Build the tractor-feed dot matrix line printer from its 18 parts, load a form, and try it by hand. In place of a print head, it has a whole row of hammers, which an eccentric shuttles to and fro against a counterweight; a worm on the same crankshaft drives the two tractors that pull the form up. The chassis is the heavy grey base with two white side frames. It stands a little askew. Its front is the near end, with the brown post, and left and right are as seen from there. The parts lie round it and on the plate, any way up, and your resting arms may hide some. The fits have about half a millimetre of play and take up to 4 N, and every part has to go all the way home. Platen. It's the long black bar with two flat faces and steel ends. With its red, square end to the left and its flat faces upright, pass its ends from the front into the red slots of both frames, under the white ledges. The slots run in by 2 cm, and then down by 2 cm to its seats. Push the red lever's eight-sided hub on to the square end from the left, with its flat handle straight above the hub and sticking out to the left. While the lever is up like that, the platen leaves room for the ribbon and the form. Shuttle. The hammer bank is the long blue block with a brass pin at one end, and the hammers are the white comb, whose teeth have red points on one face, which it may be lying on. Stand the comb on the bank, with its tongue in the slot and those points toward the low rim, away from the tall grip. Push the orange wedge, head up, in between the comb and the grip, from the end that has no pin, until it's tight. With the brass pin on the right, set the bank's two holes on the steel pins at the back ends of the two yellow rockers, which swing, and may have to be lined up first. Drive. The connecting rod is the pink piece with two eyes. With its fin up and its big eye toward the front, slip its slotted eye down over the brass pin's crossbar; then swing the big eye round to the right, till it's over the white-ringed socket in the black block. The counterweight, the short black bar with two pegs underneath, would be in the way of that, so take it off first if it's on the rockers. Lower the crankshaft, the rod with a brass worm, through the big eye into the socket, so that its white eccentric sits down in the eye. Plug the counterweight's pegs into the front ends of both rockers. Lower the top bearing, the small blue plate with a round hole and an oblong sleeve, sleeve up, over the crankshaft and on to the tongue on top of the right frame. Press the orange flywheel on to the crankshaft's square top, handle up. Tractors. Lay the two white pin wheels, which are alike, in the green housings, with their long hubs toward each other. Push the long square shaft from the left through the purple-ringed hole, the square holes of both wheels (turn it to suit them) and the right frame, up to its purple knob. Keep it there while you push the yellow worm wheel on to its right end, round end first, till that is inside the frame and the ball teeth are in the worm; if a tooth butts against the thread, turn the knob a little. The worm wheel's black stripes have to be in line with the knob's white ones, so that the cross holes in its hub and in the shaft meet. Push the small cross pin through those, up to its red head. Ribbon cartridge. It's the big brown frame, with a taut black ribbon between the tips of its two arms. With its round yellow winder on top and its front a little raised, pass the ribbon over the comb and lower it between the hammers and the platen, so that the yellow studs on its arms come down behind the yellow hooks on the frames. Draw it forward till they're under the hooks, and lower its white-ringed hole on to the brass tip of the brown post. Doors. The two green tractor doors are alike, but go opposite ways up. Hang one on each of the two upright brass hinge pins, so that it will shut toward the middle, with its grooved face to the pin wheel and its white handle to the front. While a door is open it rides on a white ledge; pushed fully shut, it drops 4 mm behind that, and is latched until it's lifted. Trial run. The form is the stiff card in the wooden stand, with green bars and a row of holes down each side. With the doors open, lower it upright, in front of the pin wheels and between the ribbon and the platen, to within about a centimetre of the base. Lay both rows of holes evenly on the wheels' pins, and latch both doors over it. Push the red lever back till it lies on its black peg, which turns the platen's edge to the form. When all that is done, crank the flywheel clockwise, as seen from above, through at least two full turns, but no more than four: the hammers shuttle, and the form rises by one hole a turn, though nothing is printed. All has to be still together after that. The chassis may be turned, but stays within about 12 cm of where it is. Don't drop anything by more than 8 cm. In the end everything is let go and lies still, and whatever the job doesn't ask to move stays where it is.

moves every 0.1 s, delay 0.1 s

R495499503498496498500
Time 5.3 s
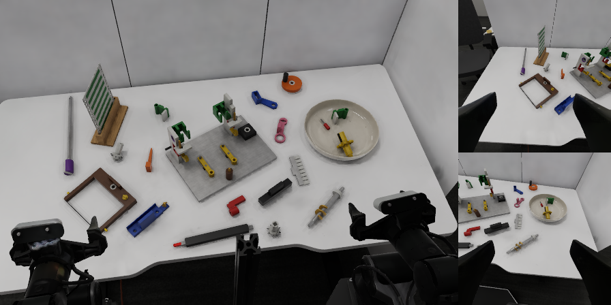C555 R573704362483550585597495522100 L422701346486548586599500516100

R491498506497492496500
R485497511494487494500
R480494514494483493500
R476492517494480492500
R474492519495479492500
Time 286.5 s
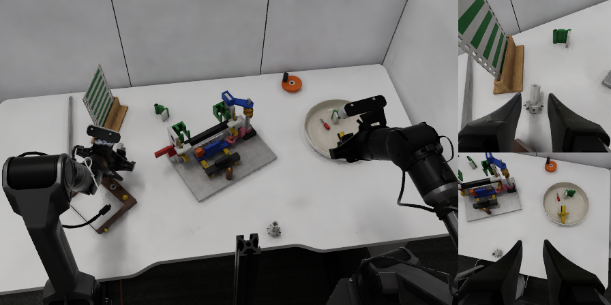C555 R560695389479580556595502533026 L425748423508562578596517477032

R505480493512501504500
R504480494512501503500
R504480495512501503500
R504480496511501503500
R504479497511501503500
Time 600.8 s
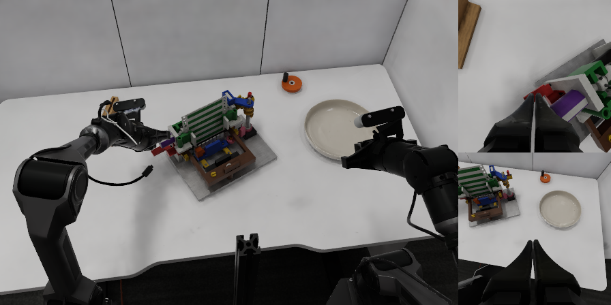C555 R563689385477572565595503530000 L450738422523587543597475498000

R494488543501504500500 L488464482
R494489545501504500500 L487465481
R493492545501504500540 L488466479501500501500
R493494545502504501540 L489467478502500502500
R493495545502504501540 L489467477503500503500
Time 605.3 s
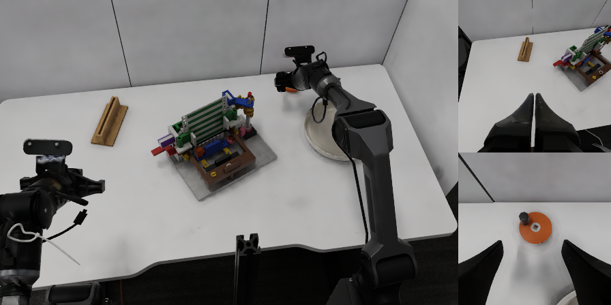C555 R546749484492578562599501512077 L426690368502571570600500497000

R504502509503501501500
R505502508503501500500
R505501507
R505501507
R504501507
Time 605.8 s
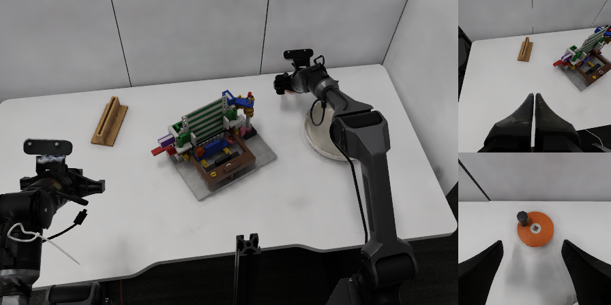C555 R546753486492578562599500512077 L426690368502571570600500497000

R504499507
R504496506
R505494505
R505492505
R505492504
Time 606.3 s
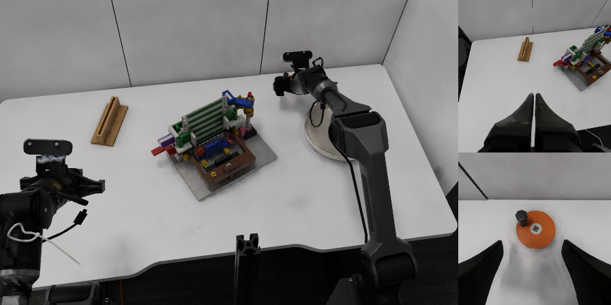C555 R546755486492578562599500512077 L426690368502571570600500497000

R504493504
R502494503
R500495501
R500496501
R500497500
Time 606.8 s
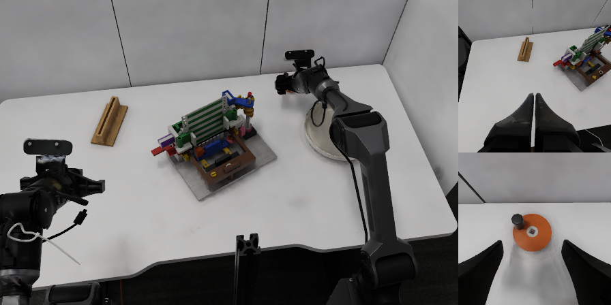C555 R547754487492577563599501511077 L426690368502571570600500497000

R500498500
hold
hold
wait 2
R497507504499502501500
R495512508500504501500
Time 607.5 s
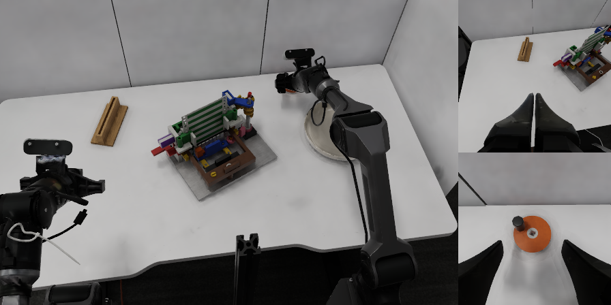C555 R547753488492576564599501511077 L426690368502571570600500497000

R495514508500504500500
R498518505498503500500
R499518504497502499500
R498517503497501499500
R499515502497501499500
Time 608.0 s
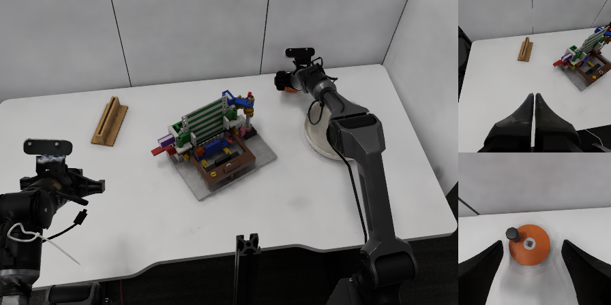C555 R548755492495575566600502506077 L426690368502571570600500497000

R498514501
R498514502
R498515502
R498515501
R498513499497500500500
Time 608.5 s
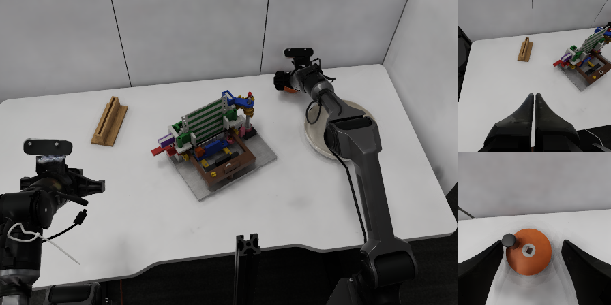C555 R548758495496575566600501505077 L426690368502571570600500497000

R498510497497499500500
R497509496497499500500
R496508496
R497508496
R498507497
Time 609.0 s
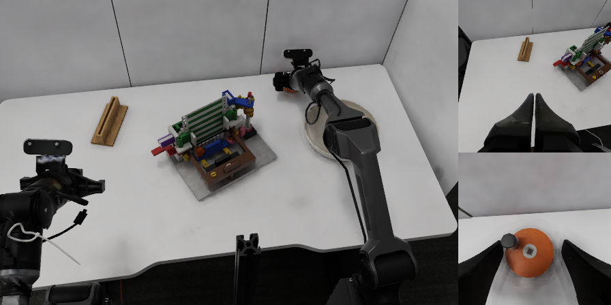C555 R547759495495575566600501506077 L426690368502571570600500497000

R499505498
R499502499
hold
hold
hold
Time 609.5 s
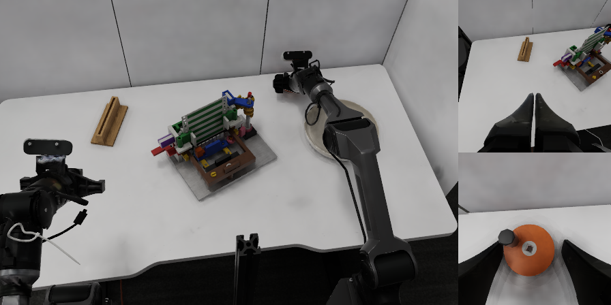C555 R547761494495576564600501506077 L426690368502571570600500497000

R500500500500500500460
R500500500500500500460
R500500500500500500460
R500500500500500500460
R500500500500500500460
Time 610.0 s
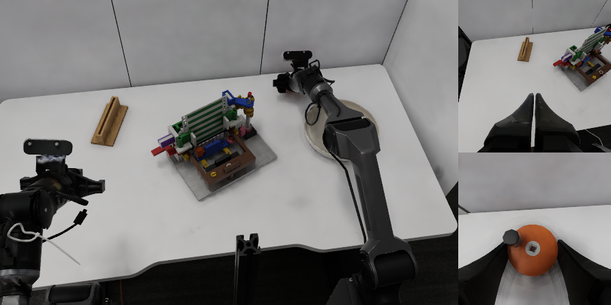C555 R547761494495576564600501506061 L426690368502571570600500497000

R500500500500500500460
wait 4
R498487499
R496474498
R490462492499495500490
R482450488499491499490
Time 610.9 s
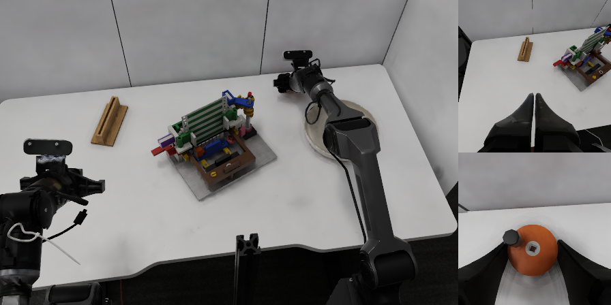C555 R548761493496578563600501505061 L426690368502571570600500497000

R473448481499486499490
R468455473498482498490
R466462468497480498490
R466467465497479498490
R468468464498479499490
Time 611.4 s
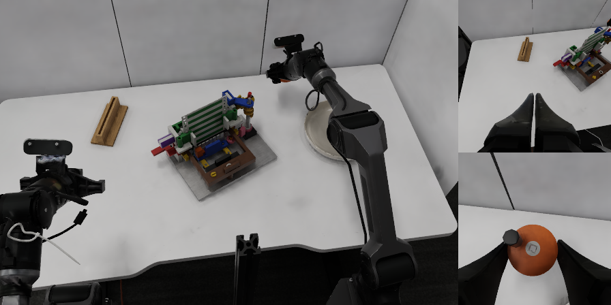C555 R538742486486579559597500524061 L426690368502571570600500497000

R469468463498479499490
R469468462499479499490
R470469461500479500490
R472471461501480500490
R474473462501481501490
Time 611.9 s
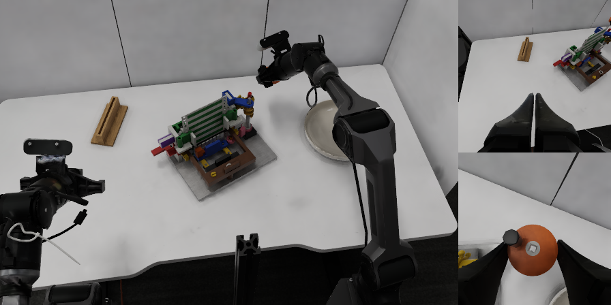C555 R525729471469581549585500553061 L426690368502571570600500497000

R480479471501485501490
R481481470501485501490
R482481468501485501490
R484483470501487501490
R484485472502487502490
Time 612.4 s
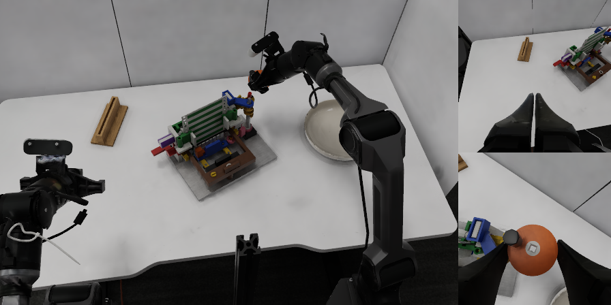C555 R517720458458580542571500571061 L426690368502571570600500497000

R486487475502489502490
R488490477502490502490
R490491480501492502490
R492493485501494502490
R494498489501496501490
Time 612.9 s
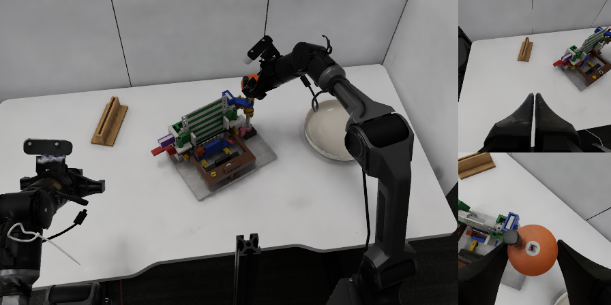C555 R513716451451578538560500580061 L426690368502571570600500497000

R496502491500497501490
R496505492500497501490
R496505493
R496504494502498501490
R497503496503499501490
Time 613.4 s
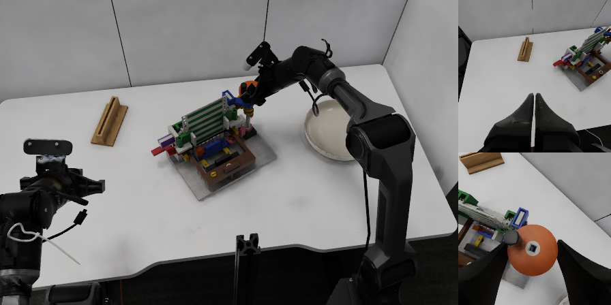C555 R511718447448578534556501583061 L426690368502571570600500497000

R497500498
R498497499
R498496499
R499496499
R499496499
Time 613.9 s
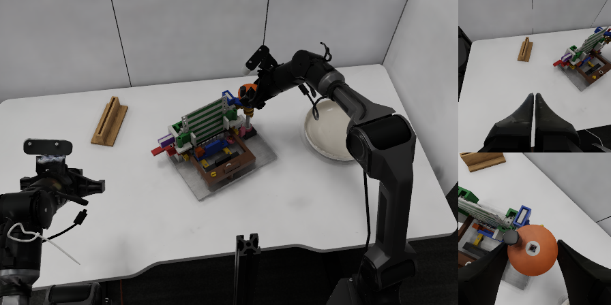C555 R511720446448578534554500584061 L426690368502571570600500497000

R499496500
R498496500
R499498500
hold
hold
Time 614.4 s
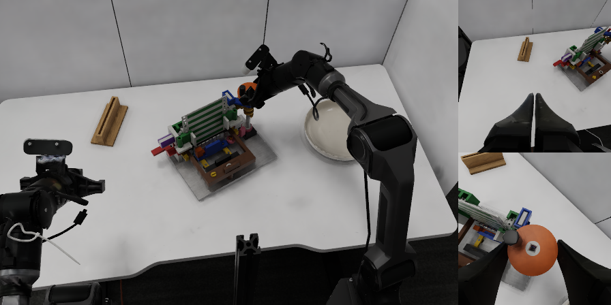C555 R510719446447577535555499584061 L426690368502571570600500497000

hold
hold
R502502501499499501490
R503504501
R504505501500498501490
R504507500499498501490
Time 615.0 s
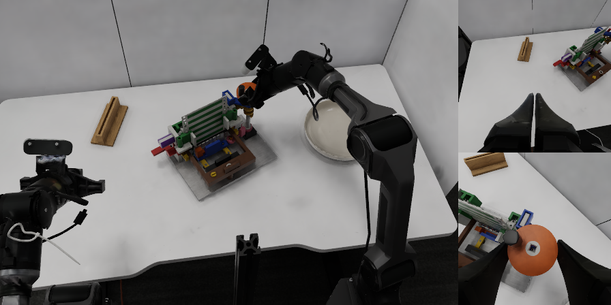C555 R510718446445576535554500584061 L426690368502571570600500497000

R505506501
R504504502
R504504502
R503504501
R503504501
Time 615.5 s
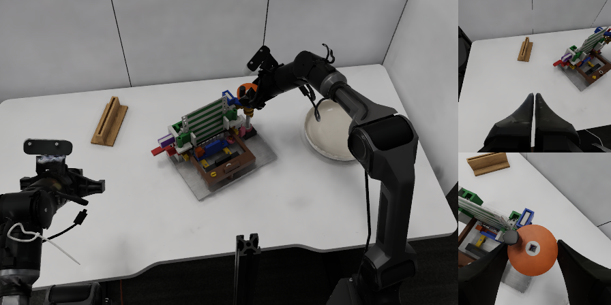C555 R510719446444575534553500585061 L426690368502571570600500497000

R501504500
R501503500
R500502499
hold
hold
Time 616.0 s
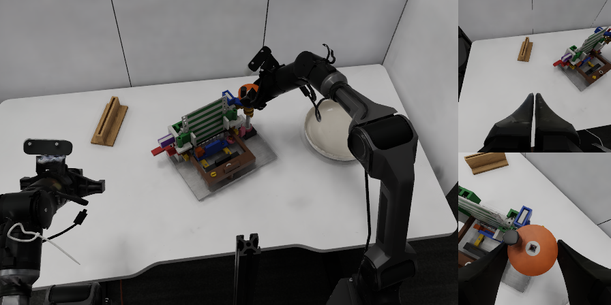C555 R511720446444576534553501585061 L426690368502571570600500497000

hold
R498501499
R497502498500499500490
R497501498
R498502498
R498503499
R498505499
R498506499
R499506499
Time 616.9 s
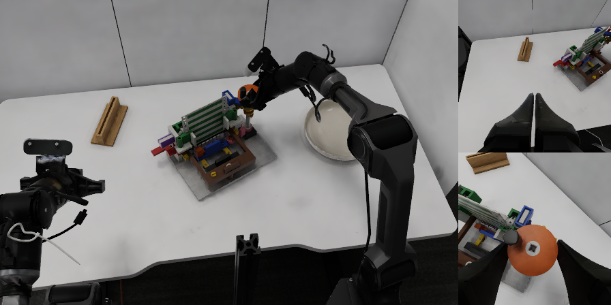C555 R511720446444576533552501585061 L426690368502571570600500497000

R499506500
R499506500
R499505500
R499505500
R499504500
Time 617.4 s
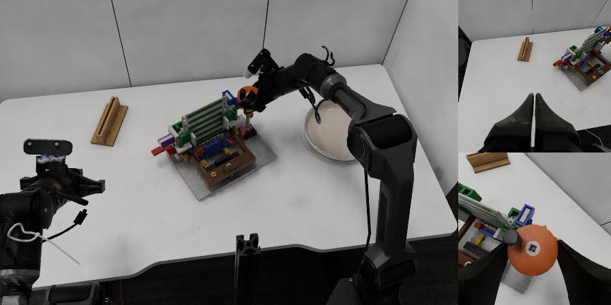C555 R510722445444576533552501586061 L426690368502571570600500497000

R499504500
R499504500
R499504500
R499503500
R500502499
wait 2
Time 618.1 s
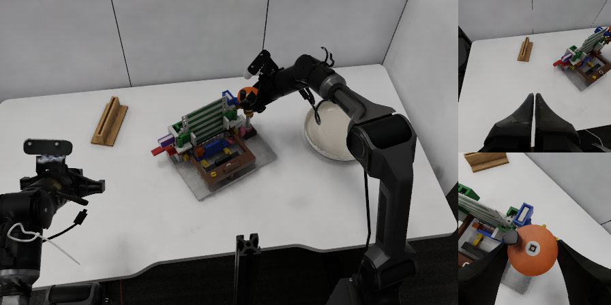C555 R510723446444576533552501585061 L426690368502571570600500497000

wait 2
R500503499
R500506499
R500508499
R500509499499499499490
R501511498
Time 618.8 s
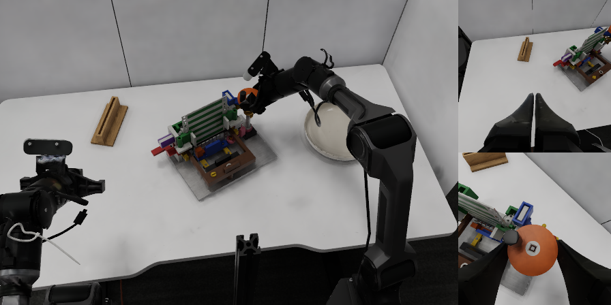C555 R510724446444576534553501585061 L426690368502571570600500497000

R501512498
R501512498
R500510498
R500509498
R500508498
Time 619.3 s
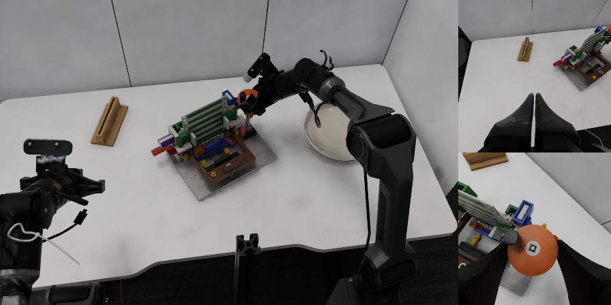C555 R510725446444575534552500585061 L426690368502571570600500497000

R500508498
R500507498
R500505498
R500505498
R500505498
R500505498
R500504498
R501504499
R501504499
R501503499
R500503499
R500503499
R500503499
R501502499
R501502500
R500502499
R500502499
R500502500
R501502500
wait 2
R500501500
R500500499
R500500500500500500514
R500500500500500500509
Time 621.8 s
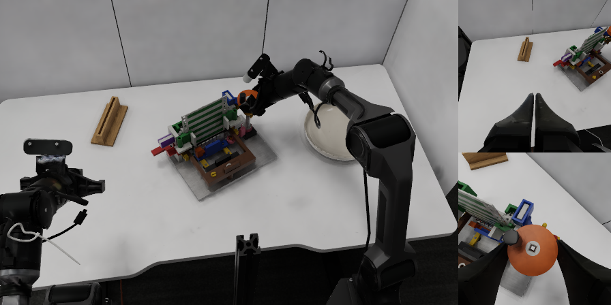C555 R510725446444576534552500585062 L426690368502571570600500497000

R500500500500500500507
R498486504503500502500
R497474508506501503500
R497474508506501503500
R505470504505501503500
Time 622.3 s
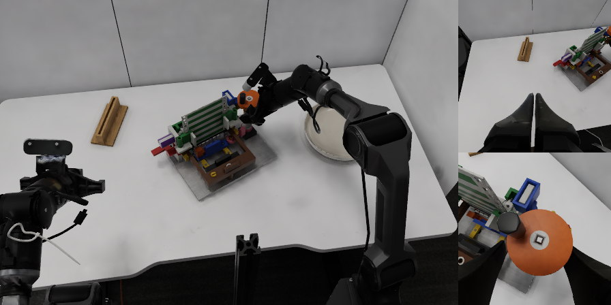C555 R511731443446579529551504586070 L426690368502571570600500497000

R514469499504501502500
R514464495
R512462494
R499462490498496499500
R487459488499492498500
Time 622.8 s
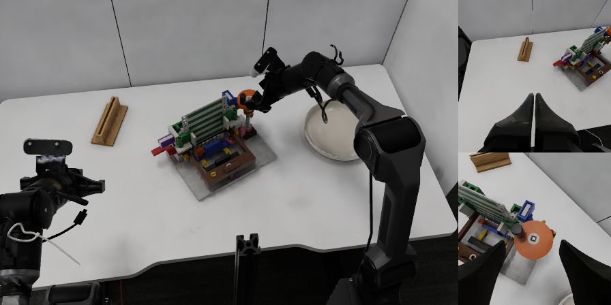C555 R514717443444576533551501586070 L426690368502571570600500497000

R488478489499493499500
R492496492499496499500
R496510495
R497513497
R497515497
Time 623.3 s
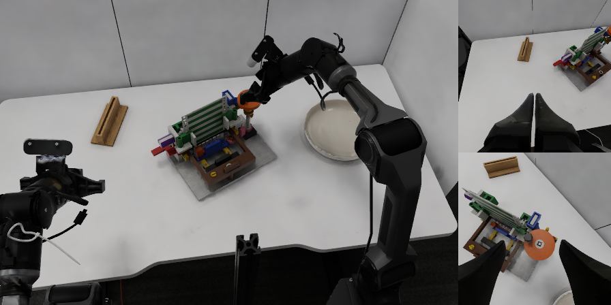C555 R511708441442576530547501588070 L426690368502571570600500497000

R497515499499499500500
R497514500
R497511500500499500467
R498510500499500500467
R498509500499500500481
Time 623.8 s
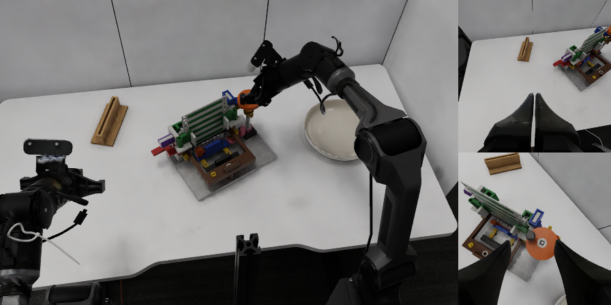C555 R511711440442577529545500589049 L426690368502571570600500497000

R498509500
R498509500
R498508501
R498507501
R498504500
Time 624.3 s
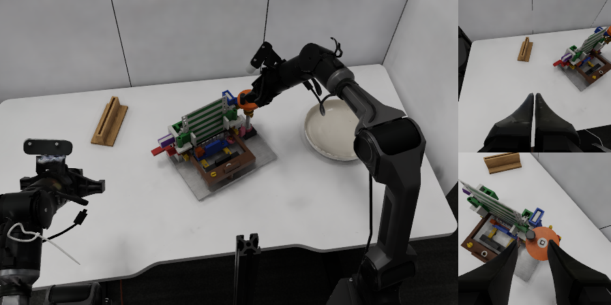C555 R511713440443577528545501589038 L426690368502571570600500497000

R499502500
hold
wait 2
R496505501
R494509502
R492512503
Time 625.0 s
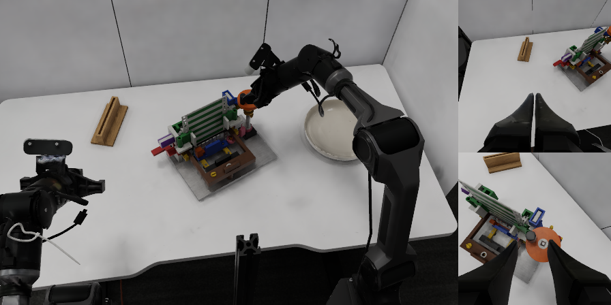C555 R510714440442577528545501589038 L426690368502571570600500497000

R493511502
R494508503
R495506503
R495505503
R494504504
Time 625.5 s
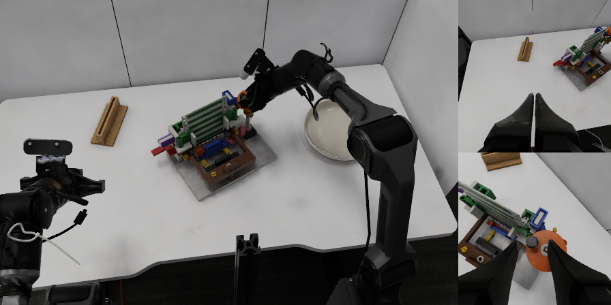C555 R508719441443577528545502589038 L426690368502571570600500497000

R494503504
R496500504
R498497504
R499494503
R499494503
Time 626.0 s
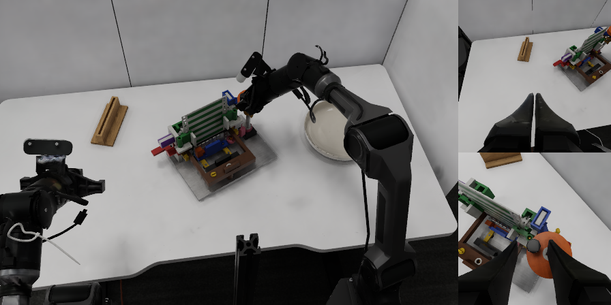C555 R506722441443578527545502589038 L426690368502571570600500497000

R499494503
R499494503
R499495503
R499496502
R500498501
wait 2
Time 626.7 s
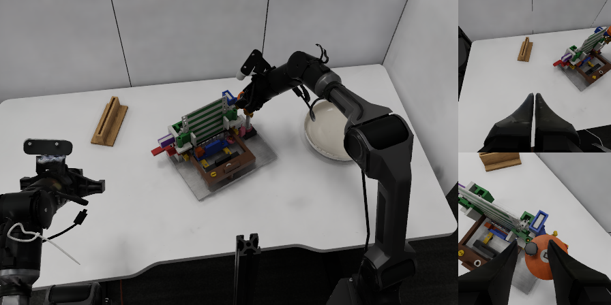C555 R506720442443577528545501589038 L426690368502571570600500497000

R500500500501500500495
R500500500500500500495
R500500500500500500492
R500500499500500500492
R500500499500500500492
R500501499500500500492
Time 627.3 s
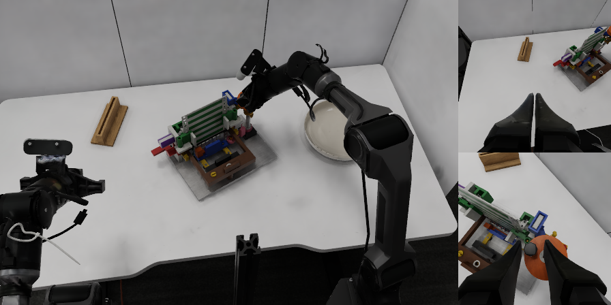C555 R506720442443577528545501589027 L426690368502571570600500497000

R500500499500500500492
R500500499500500500492
R500501499500500499492
R501501499500500499492
R501500499500500500493
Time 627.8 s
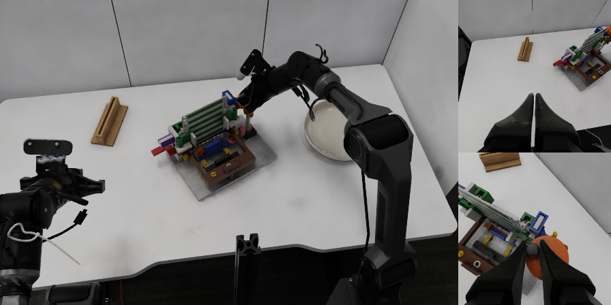C555 R506720442442577528545501589016 L426690368502571570600500497000

R501501500500500500495
R501501500500500499495
R501501500500500500506
hold
hold
